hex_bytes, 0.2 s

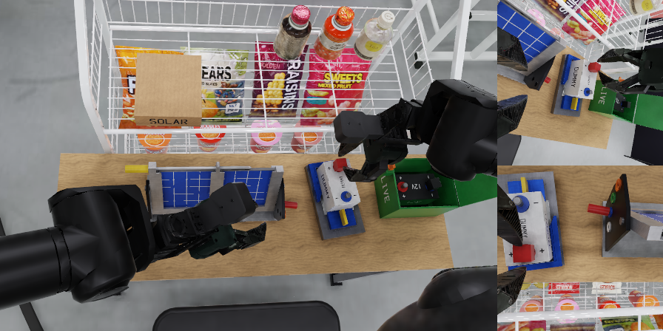R 328 841 304, -20 98 -2, -7 1 100, 39. L 128 776 169, 68 67 30, 41 -1 -91, 32. Camera 854, 13 94 32, 99 -14 0

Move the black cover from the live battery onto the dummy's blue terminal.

7AC7E774680E7EE8098CD800800800800800800A36
